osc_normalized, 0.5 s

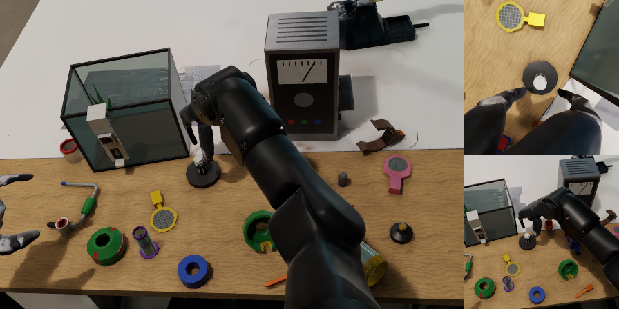R 528 68 66, -15 20 -97, 77 64 1, 40, tips -19 70 181, -21 134 190, -26 87 129, -44 91 126, -64 96 121. L 317 253 171, 45 -84 -30, 89 39 25, 79, tips 8 78 158, 8 178 161, 19 114 109, 36 109 105, 54 114 103. Camera 12 -189 710, 60 23 -76, 19 -97 -14

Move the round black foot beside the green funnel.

[-0.020, 0.012, -0.101, -0.006, 0.010, 0.000, 0.12, 0.000, 0.000, 0.000, 0.000, 0.000, 0.000, 0.000, 0.000, 0.000, 0.000, 0.000, 0.000, 0.000, 0.000, 0.000, 0.000, 0.000, 0.000, 0.000, 0.000, 0.000, -1.00, 0.000, 0.000, 0.000, 0.000, 0.000, 0.000, 0.000, 0.000, 0.000, 0.000, 0.000, 0.000, 0.000, 0.000, 0.000]
